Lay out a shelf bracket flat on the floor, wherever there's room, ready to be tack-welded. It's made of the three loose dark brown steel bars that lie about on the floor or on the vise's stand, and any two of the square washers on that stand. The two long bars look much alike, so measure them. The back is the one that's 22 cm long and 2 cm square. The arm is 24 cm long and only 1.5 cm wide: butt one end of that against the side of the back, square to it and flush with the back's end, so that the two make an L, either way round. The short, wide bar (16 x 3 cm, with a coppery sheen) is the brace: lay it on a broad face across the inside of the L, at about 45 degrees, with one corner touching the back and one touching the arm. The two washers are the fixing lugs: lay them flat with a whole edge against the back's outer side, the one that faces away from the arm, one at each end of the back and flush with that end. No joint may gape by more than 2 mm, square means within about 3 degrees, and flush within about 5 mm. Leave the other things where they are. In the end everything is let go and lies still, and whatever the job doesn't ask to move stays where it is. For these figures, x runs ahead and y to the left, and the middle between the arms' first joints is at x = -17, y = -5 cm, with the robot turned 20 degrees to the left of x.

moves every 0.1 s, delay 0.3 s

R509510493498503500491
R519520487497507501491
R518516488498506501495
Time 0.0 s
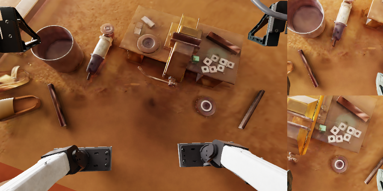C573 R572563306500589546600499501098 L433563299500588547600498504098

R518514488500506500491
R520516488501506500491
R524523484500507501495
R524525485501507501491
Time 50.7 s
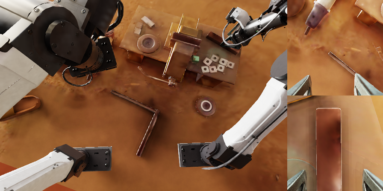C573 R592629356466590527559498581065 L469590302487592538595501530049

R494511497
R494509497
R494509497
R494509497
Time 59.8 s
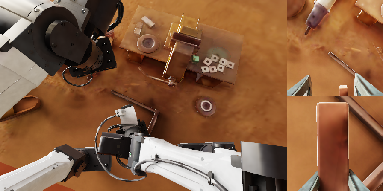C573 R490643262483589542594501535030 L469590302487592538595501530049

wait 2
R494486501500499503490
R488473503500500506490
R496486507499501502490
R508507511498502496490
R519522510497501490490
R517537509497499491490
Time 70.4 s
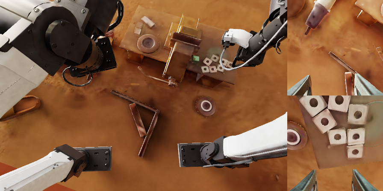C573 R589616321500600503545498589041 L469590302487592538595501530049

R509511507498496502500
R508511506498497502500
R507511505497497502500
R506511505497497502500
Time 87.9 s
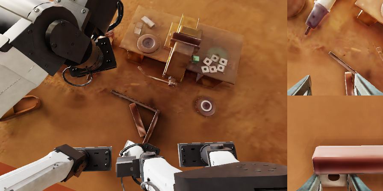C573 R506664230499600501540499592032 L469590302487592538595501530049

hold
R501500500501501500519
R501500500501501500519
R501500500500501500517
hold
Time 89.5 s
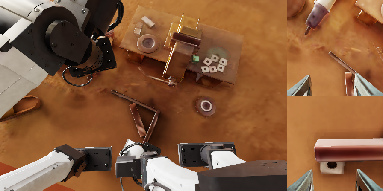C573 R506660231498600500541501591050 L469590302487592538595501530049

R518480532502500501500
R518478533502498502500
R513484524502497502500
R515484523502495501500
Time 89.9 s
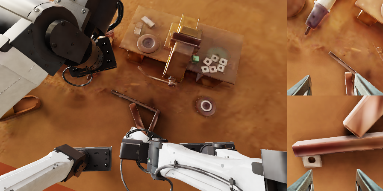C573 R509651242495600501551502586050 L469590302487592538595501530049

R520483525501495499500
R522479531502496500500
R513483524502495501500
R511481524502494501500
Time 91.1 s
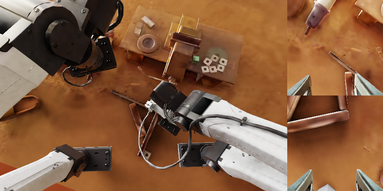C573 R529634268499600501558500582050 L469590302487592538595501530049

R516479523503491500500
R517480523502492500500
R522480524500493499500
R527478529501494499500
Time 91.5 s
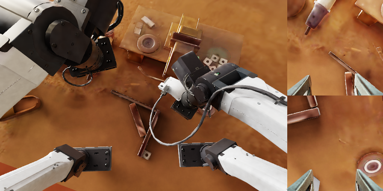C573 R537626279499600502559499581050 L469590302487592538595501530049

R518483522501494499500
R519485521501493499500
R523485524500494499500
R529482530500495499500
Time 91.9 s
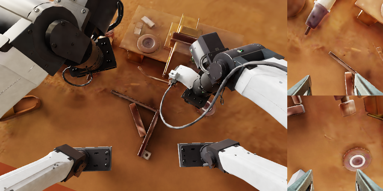C573 R545620288499600503558498581050 L469590302487592538595501530049

R520486522500494499500
R520488522501493499490
R524489524500494499490
R530488531500495499495
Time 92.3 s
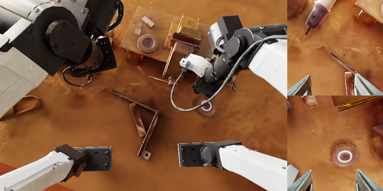C573 R553616295500600502558499582050 L469590302487592538595501530049

R521491522500494499500
R521492522501494499500
R524492524500494499500
R530492531500495499500
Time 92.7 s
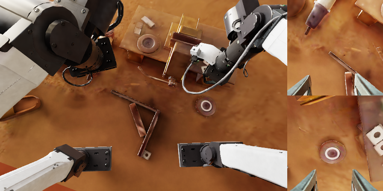C573 R560614304500600501557499582041 L469590302487592538595501530049

R522495522500495499500
R522496522500494499500
R524497526500494499500
R530498532500495499500
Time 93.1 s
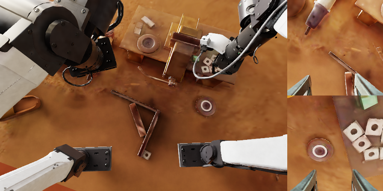C573 R568613312500600501556499583041 L469590302487592538595501530049

R522499521500495499500
R519502520500495499500
R518504521500495499500
R519507522499496499500
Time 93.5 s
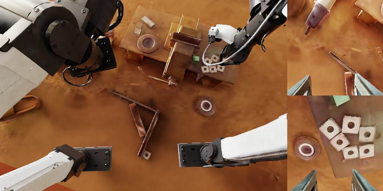C573 R576613321500600501554499584041 L469590302487592538595501530049

R517508518498497499500
R511504512499497499500
R508503510500497499500
R507504509500497499500
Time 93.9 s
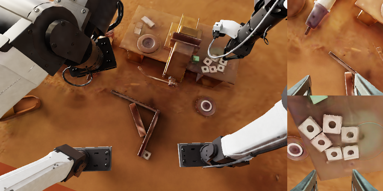C573 R581615328500600501553499585041 L469590302487592538595501530049

R506505509
R506506508
R506504509
R506503510
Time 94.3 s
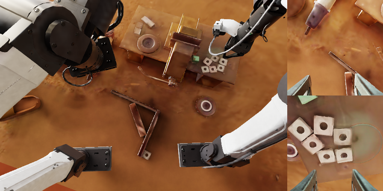C573 R582618330500600500552500585041 L469590302487592538595501530049

R506504510
R506503508
R505501506
R505499505
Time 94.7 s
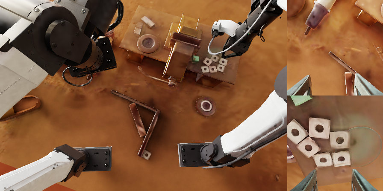C573 R583620332500600499552501586041 L469590302487592538595501530049

R505498505
R505498504
R505499504
R504499502
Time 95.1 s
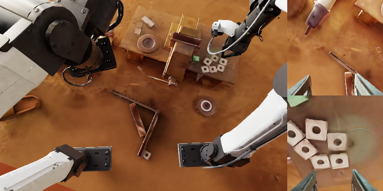C573 R583621333500600499552501586041 L469590302487592538595501530049

R502500501
hold
hold
R497510499499499500500
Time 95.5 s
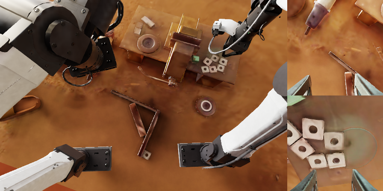C573 R584621334500600500551500586041 L469590302487592538595501530049

R494519498498499501500
R493520495497499501500
R493524490495499501500
R494523492496499501500
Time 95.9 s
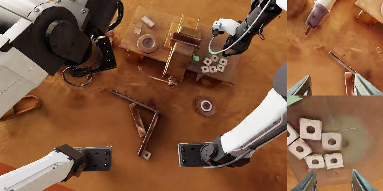C573 R584621335501600501550498587041 L469590302487592538595501530049

R494522493497499501500
R493521492496499501500
R493516491496499501500
R493515491497499501500
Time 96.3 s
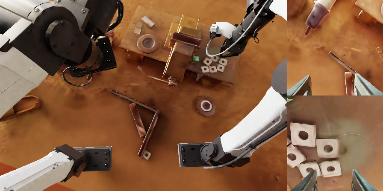C573 R584625336501600502550498587041 L469590302487592538595501530049

R493515492497499501500
R493515492497499501500
R494516493497499501500
R494515492497499501500
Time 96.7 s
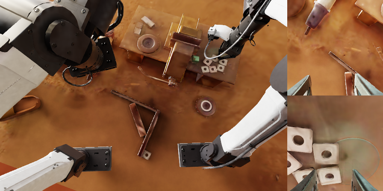C573 R584630336501600502550498587041 L469590302487592538595501530049

R493513491496499501500
R493510490496499501500
R493508491497499501500
R493508491497499501500
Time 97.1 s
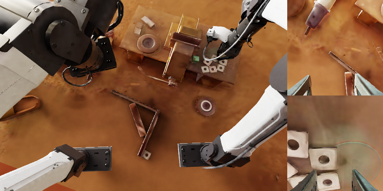C573 R585632337501600503550497587041 L469590302487592538595501530049

R493507491497499501500
R494504493
R496502497
R498500499
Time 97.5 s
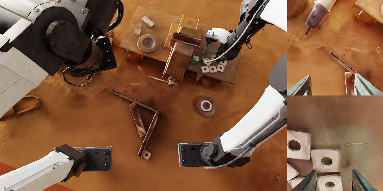C573 R584633336501600501550499587041 L469590302487592538595501530049

hold
hold
hold
R499501499
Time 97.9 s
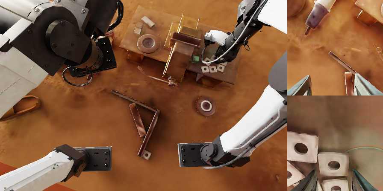C573 R583634334500600499549501587041 L469590302487592538595501530049

R499504498499500500500
R499505499
R499505502501500500500
R500505502
R499504500
R500503499
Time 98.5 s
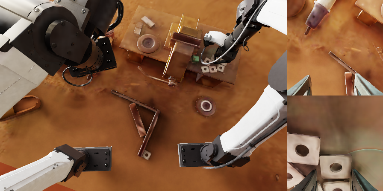C573 R583635334500600499549500587041 L469590302487592538595501530049

R500503499
R500503499
R500504499
R500503499
R500503499
R500503499
R500503499
R500503499
R500503499
R500503499
R500503499499500500460
R500503499499500500460
R500503499499500500469
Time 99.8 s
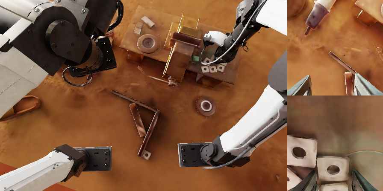C573 R583636335500600500549500587041 L469590302487592538595501530049

R500503499499500500469
R500503499499500500469
R501498503501500500490
R502494507503500499490
R503486512505500499490
R504478518508500498490
R506463524511500497490
R508448530514500497490
R508437505510501497490
R507431478506501498490
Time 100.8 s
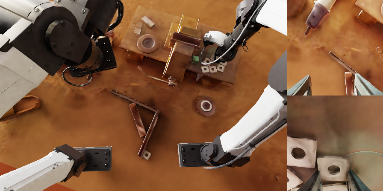C573 R583635335500600502549498587032 L469590302487592538595501530049

R502440464504500499490
R499454462503499499490
R496472459499499500490
R497481468
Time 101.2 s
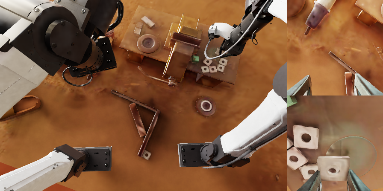C573 R583625335501600504549496587032 L469590302487592538595501530049

R494482469500499500490
R490481467501498500490
R486481462500498500490
R489482471
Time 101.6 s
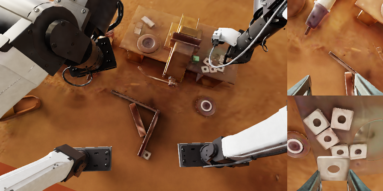C573 R581618323501600501547498588032 L469590302487592538595501530049

R485486473502497500490
R482489470502497500490
R478491466503497500490
R483489475504498500490
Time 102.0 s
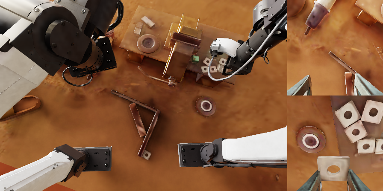C573 R577616310500600497546502589032 L469590302487592538595501530049

R483492476504499500490
R481497474504500500490
R478499469504500500490
R483496478504501500490
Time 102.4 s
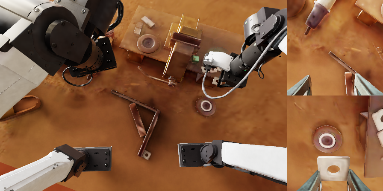C573 R571617298500600495541504591032 L469590302487592538595501530049

R484501479504502500490
R483507477503502500490
R481511471501501500490
R485506480
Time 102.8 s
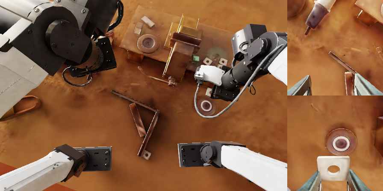C573 R564620288500600495538504593032 L469590302487592538595501530049

R485509483502502500490
R483515484502501500490
R481520479501501500490
R485514485
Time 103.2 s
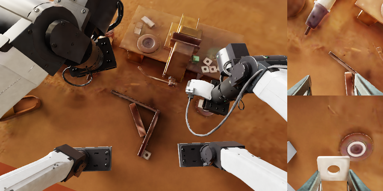C573 R559625279501600493535506594032 L469590302487592538595501530049

R483515489502504500490
R479519493503504500490
R477525490502504500490
R483519491500505499490
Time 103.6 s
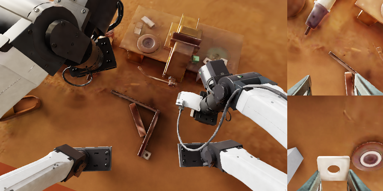C573 R553634272502600492531507595032 L469590302487592538595501530049

R482519494501507500490
R477522499503507501490
R474527498502507500490
R481520496501507500490
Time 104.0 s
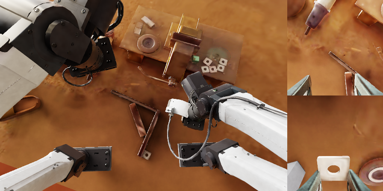C573 R548642268504600493529506595032 L469590302487592538595501530049

R482518499501508501490
R481517504503508502490
R481517505502507502490
R488510502501507501490
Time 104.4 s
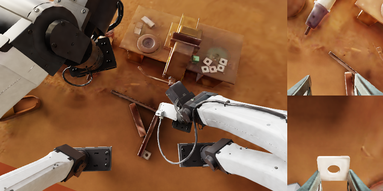C573 R540651267504600495530503595032 L469590302487592538595501530049

R490507504501506501490
R490507507502506502490
R491506508502505502490
R492504507502504501490
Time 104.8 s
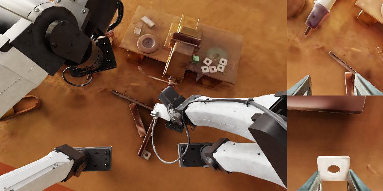C573 R535658268503600498534501594032 L469590302487592538595501530049

R492503506501503501490
R492502507
R489501509502502502490
R487500512504502503490
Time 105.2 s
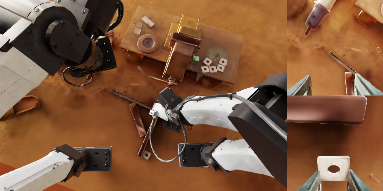C573 R534662268502600498536501593032 L469590302487592538595501530049

R485499514504502504490
R488497513503502503490
R489496511503502503490
R489495512503502503490
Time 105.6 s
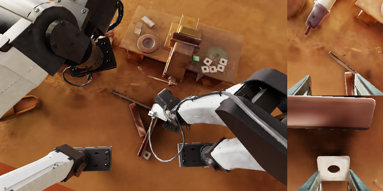C573 R533664268502600498536501593032 L469590302487592538595501530049

R489495512503502503490
R490495511503502503490
R490495511503502503490
R491495510502502502490
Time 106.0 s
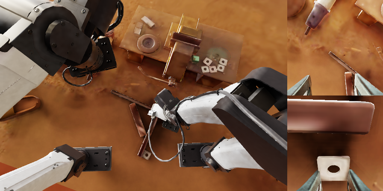C573 R533664268502600498537501593032 L469590302487592538595501530049

R492496508502501502490
R496497505
R499498501
hold
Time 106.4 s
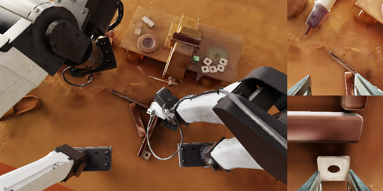C573 R531664270500600500538500593032 L469590302487592538595501530049

R499498501
hold
hold
hold
hold
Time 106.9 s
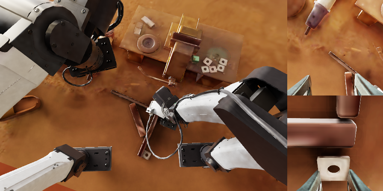C573 R531663271500600501538499592032 L469590302487592538595501530049

hold
R497502501
R495504501499500499490
R494505501
R496507500
R498507498
R498506498499501498490
